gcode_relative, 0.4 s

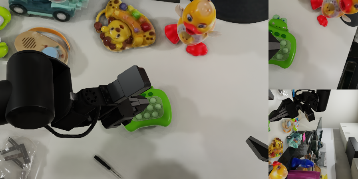R 354 -224 254, 42 90 -9, 90 -43 0, 106. L 380 -10 96, 32 -56 -77, -87 -50 0, 0. Camera 150 -26 954, 29 4 -96, 13 -99 0

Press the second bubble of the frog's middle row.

T1 G91 G1 X0.0 Y0.0 Z0.0 A0.0 B0.0 C0.0 S106.2
T2 G91 G1 X0.5 Y-1.4 Z-6.6
